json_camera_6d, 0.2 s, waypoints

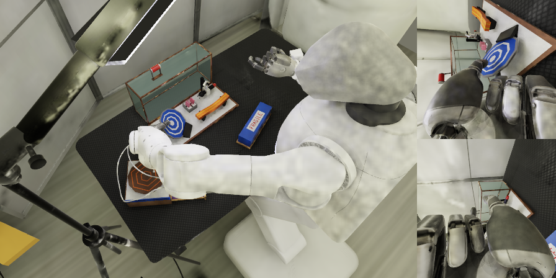R 186 -326 1140, -69 -55 46, 61 -10 79, 33, tips -42 -76 200, -38 -115 199, -18 -77 99, 1 -78 93, 19 -85 82. L -175 -55 1157, 63 -29 72, -65 31 70, 32, tips -48 78 197, -46 117 198, -21 74 101, -1 77 95, 18 83 84. Camera 1043, 0 -52 -86
{"right": {"position": [0.186, -0.326, 1.140], "rotation": [0.387, -0.827, -0.408, 0.608, -0.104, 0.787], "gripper": 0.033, "thumb": [-0.042, -0.076, 0.200], "index": [-0.038, -0.115, 0.199], "middle": [-0.018, -0.077, 0.099], "ring": [0.001, -0.078, 0.093], "little": [0.019, -0.085, 0.082]}, "left": {"position": [-0.175, -0.055, 1.157], "rotation": [0.425, 0.905, -0.004, -0.649, 0.308, 0.696], "gripper": 0.032, "thumb": [-0.048, 0.078, 0.197], "index": [-0.046, 0.117, 0.198], "middle": [-0.021, 0.074, 0.101], "ring": [-0.001, 0.077, 0.095], "little": [0.018, 0.083, 0.084]}}

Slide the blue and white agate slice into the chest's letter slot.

{"right": {"position": [0.186, -0.326, 1.140], "rotation": [0.388, -0.826, -0.410, 0.609, -0.104, 0.786], "gripper": 0.036, "thumb": [-0.042, -0.076, 0.199], "index": [-0.038, -0.114, 0.199], "middle": [-0.018, -0.077, 0.099], "ring": [0.001, -0.078, 0.093], "little": [0.019, -0.085, 0.082]}, "left": {"position": [-0.173, -0.057, 1.159], "rotation": [0.427, 0.904, -0.006, -0.646, 0.309, 0.698], "gripper": 0.033, "thumb": [-0.047, 0.078, 0.197], "index": [-0.046, 0.117, 0.198], "middle": [-0.021, 0.074, 0.101], "ring": [-0.001, 0.077, 0.095], "little": [0.018, 0.083, 0.084]}}
